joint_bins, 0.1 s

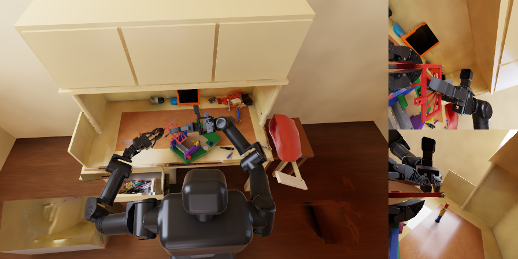R joints 115 -167 -133 -61 -92 61 21, 531 145 200, 1 97 -22, 53 -20 -82, 29. L joints -12 57 -18 -99 38 -13 -32, 536 209 200, 62 -79 0, -74 -58 -34, 9. Camera -165 36 1249, 55 -2 -83, -5 -100 -1

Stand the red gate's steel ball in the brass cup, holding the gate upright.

128 128 129 129 127 127 128 77 128 128 128 128 128 128 128 0
